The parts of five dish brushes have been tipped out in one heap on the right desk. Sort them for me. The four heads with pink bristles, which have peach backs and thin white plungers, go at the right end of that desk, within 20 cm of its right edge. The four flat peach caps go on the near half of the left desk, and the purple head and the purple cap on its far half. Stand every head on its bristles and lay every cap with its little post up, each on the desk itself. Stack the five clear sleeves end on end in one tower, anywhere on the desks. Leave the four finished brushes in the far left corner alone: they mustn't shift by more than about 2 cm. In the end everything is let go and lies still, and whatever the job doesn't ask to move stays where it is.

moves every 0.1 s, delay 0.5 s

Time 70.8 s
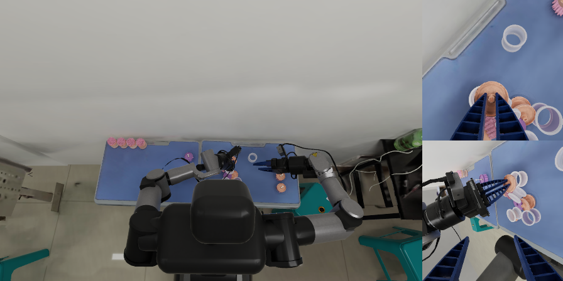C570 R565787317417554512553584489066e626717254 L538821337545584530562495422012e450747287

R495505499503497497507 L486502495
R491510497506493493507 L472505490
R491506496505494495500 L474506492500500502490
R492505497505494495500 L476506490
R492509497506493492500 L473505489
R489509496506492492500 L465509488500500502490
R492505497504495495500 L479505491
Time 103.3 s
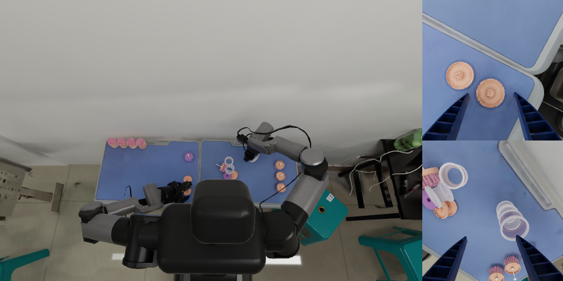C570 R563809337500600500572500570072e600705297 L470832294544587524548500412065e394732250

R474500506500518501500
R475499511500518500500
R476500514500518500500
R476501515501518500500
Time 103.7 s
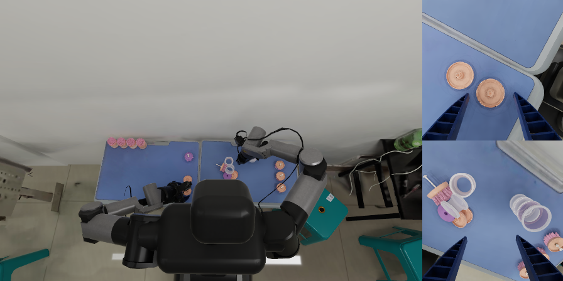C570 R555809331501600501588499547072e599706298 L470832294544587524548500412065e394732250

R479507514501517500500
R481513513500515500500
R489518508500509500500
R494519503
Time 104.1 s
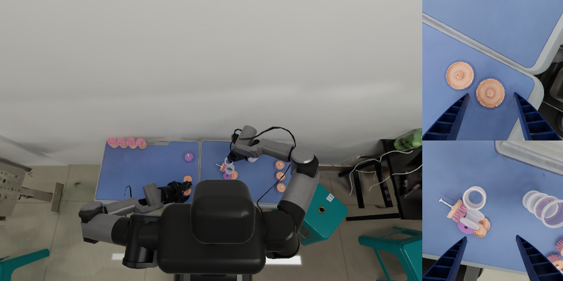C570 R544809332500600500598499522072e592709301 L470832294544587524548500412065e394732250

R499518501
R499514501
R499511501
R499509501e497511496
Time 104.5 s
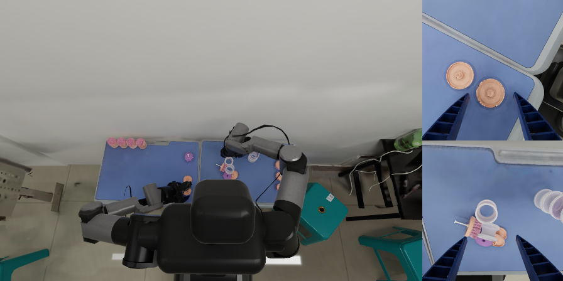C570 R536813337501600501600499499072e583713303 L470832294544587524548500412065e394732250

R500508501e498511496
R499508499
R499507500
R499507501
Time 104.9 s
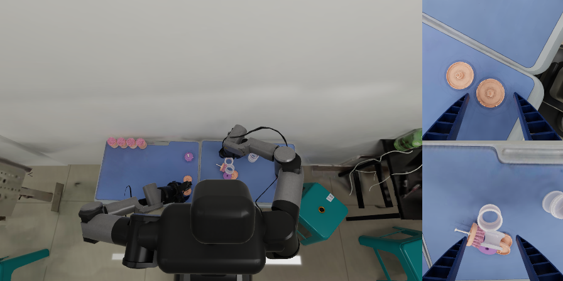C570 R535819338501600501600499498072e579717303 L470832294544587524548500412065e394732250

R500505501
R501502500
hold
hold
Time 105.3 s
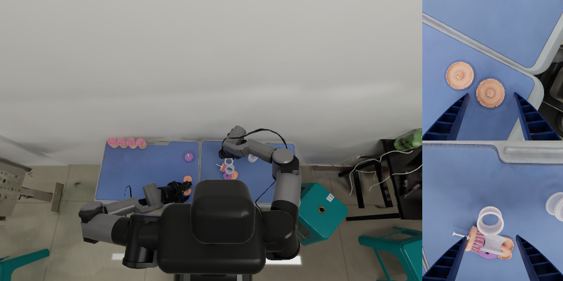C570 R534822338501600501600499498072e578720302 L470832294544587524548500412065e394732250

hold
R500513501
R501525502
R501526499
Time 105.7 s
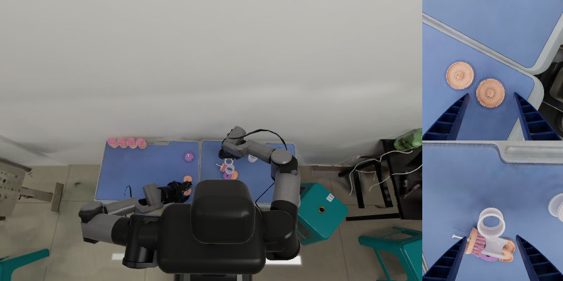C570 R534824338501600501600499498072e577722302 L470832294544587524548500412065e394732250

R501521499
R500515500
R501511500
R501506500499500500460
R500502499499500500460
R500500500500501500460
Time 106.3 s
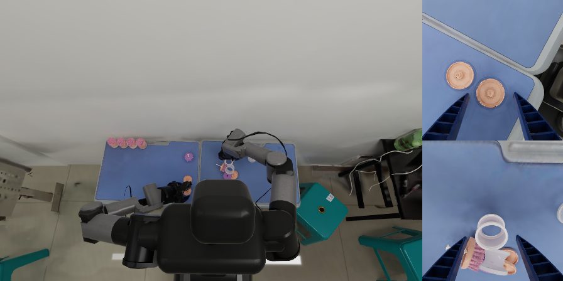C570 R534832339501600501600500498072e573726300 L470832294544587524548500412065e394732250

R500500500500500501460
R500500500500500501460
R500500500500501500460
R500494500
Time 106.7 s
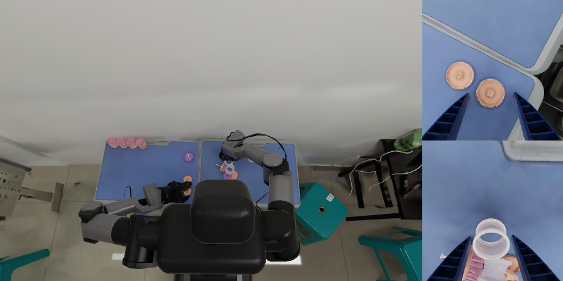C570 R534836339501600500600499498053e570728300 L470832294544587524548500412065e394732250

R500489500
R501482501e511496500
R501477502e513494500
R498467501
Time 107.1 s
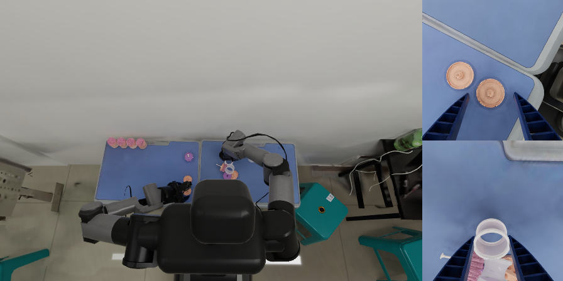C570 R534836339500600500600500498048e571728300 L470832294544587524548500412065e394732250

R500459501
R499472503
R500490502
hold
